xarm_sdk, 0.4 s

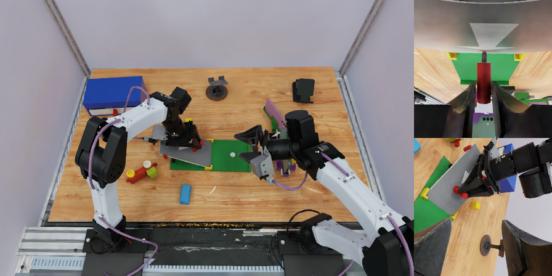R 222 -77 230, 7 94 -33, 50 25 83, 59. L 315 56 84, -2 -27 -96, 100 -3 -1, 16. Camera -196 -4 958, 52 2 -85, 1 -100 -2
right.set_servo_cartesian([221.8, -77.3, 229.7, 111.7, -26.9, 165.3])
right.set_gripper_position(550)
left.set_servo_cartesian([315.3, 55.6, 83.7, -179.4, 15.5, 88.4])
left.set_gripper_position(145)

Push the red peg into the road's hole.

right.set_servo_cartesian([221.8, -77.3, 229.7, 111.7, -27.0, 165.3])
right.set_gripper_position(558)
left.set_servo_cartesian([317.8, 55.4, 90.8, -179.7, 15.0, 88.8])
left.set_gripper_position(0)
